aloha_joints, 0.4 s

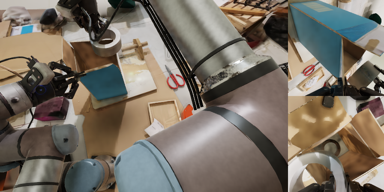R joints 118 -72 63 -86 -85 47, 495 219 392, 6 12 -99, 31 94 13, 21. L joints 99 -131 143 -155 -126 78, 335 246 365, 73 -49 -48, 65 28 70, 3. Camera 72 -1 760, 42 4 -91, 4 -100 -3
[1.728, -2.283, 2.498, -2.713, -2.206, 1.360, 0.03, 2.064, -1.263, 1.092, -1.504, -1.484, 0.821, 0.24]

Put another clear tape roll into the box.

[1.728, -2.283, 2.498, -2.713, -2.206, 1.360, 0.00, 2.140, -1.226, 1.046, -1.497, -1.482, 0.824, 0.00]
